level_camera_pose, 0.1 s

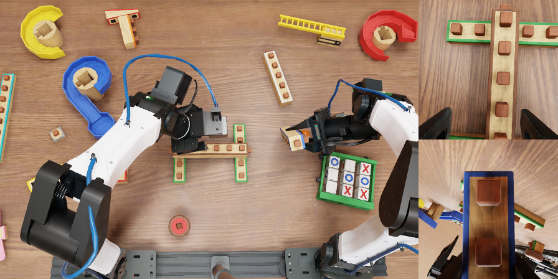R 215 807 271, -79 61 6, 26 42 -87, 31. L -2 809 266, 49 87 5, 5 2 -100, 53. Camera 910, 2 95 31, 100 -2 0
R554702318421561506526542413031 L500702317549587505505502400053

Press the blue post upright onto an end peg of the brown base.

R549705314416554502512522403000 L500704313550587501503499400054
